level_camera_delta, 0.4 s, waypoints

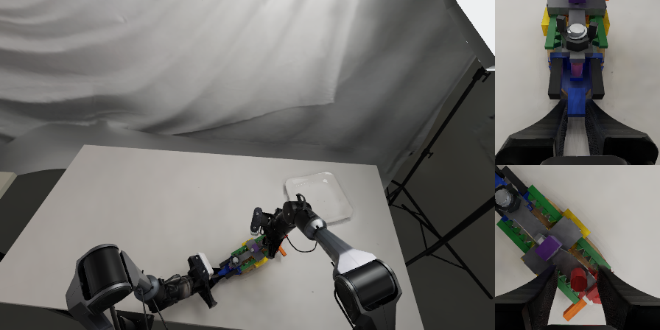R 84 823 361, -30 95 7, 23 0 97, 40. L -68 889 266, 68 60 42, 52 0 -85, 18. Camera 919, 2 77 64, 100 -3 0

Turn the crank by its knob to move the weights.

R500500500500500500464 L500500500500500500486
